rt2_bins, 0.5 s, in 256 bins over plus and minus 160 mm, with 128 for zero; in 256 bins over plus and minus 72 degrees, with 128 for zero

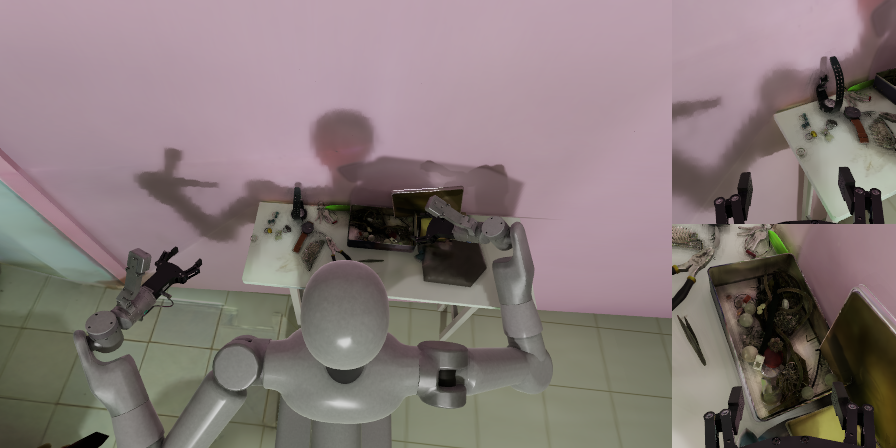R 442 -222 147, 41 63 -65, 90 -37 21, 71. L 260 420 234, 87 -38 -31, -39 -92 2, 71. Camera -168 20 1206, 50 1 -87, 5 -100 2

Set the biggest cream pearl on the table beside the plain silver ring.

0 130 144 116 106 126 168 53 128 128 128 128 128 128 0
